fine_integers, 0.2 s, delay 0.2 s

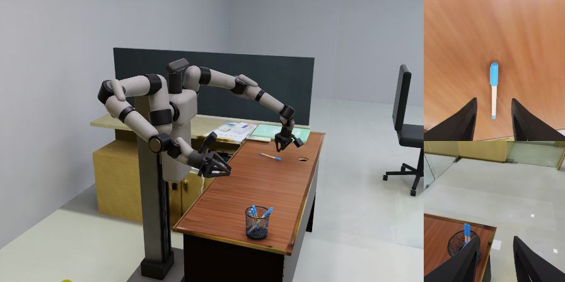R 402 -437 299, 93 19 -32, 20 -98 0, 35. L 456 422 67, -24 11 -97, -42 -91 0, 34. Base. Camera 740 -1628 857, -29 89 -34, 95 31 0
40193,-43689,29916,-24458,-2453,-17578,3513,45554,42162,6744,-29886,6559,3976,3418,0,0,0

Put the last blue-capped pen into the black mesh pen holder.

40191,-43692,29916,-24459,-2455,-17569,3498,45417,42169,6131,-29888,6558,3973,3532,0,0,1
